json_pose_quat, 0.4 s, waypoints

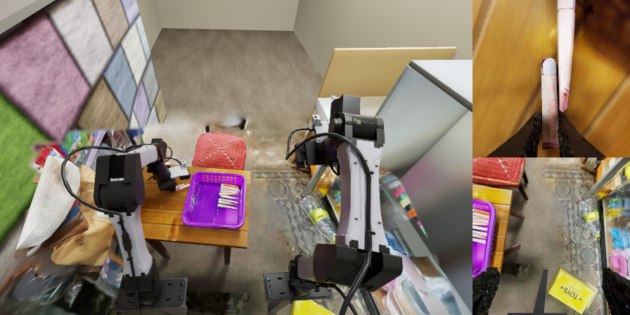R 276 -275 308, 43 0 -90, -1 -100 -1, 94. L 392 224 7, 4 -12 -99, -93 -36 1, 18. Camera -125 -19 810, 64 -4 -76, -5 -100 1
{"right": {"position": [0.276, -0.275, 0.308], "rotation": [0.002, -0.975, 0.004, -0.222], "gripper": 0.094}, "left": {"position": [0.392, 0.224, 0.007], "rotation": [0.041, 0.823, -0.564, 0.050], "gripper": 0.018}}

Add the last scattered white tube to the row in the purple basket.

{"right": {"position": [0.275, -0.275, 0.308]}, "left": {"position": [0.402, 0.212, 0.009], "rotation": [0.043, 0.825, -0.561, 0.058], "gripper": 0.019}}
